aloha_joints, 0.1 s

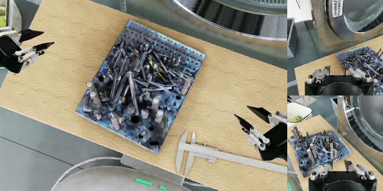R joints 47 7 -81 135 85 -42 -4, 381 -111 510, 41 58 -71, 81 -58 -1, 29. L joints 150 -23 -115 -134 -82 40 5, 390 317 510, 64 -30 -71, -42 -91 0, 30. Camera 202 34 1221, 20 7 -98, 34 -94 0
[2.617, -0.409, -1.999, -2.331, -1.428, 0.705, 0.094, 0.31, 0.825, 0.114, -1.413, 2.359, 1.476, -0.726, -0.064, 0.30]

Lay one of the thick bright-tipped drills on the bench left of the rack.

[2.633, -0.413, -2.003, -2.314, -1.359, 0.691, 0.196, 0.21, 0.826, 0.114, -1.415, 2.359, 1.478, -0.726, -0.062, 0.30]
